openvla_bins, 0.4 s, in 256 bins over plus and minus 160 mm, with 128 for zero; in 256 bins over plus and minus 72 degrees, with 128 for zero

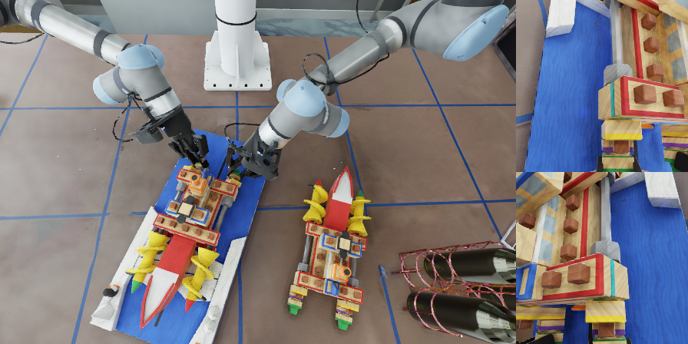R -168 -23 691, 37 77 52, -82 0 57, 32. L -66 7 684, -55 52 65, -83 -45 -34, 32. Camera 705, 5 -42 -91

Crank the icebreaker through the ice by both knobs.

131 125 104 128 128 128 1 125 122 105 128 128 128 0
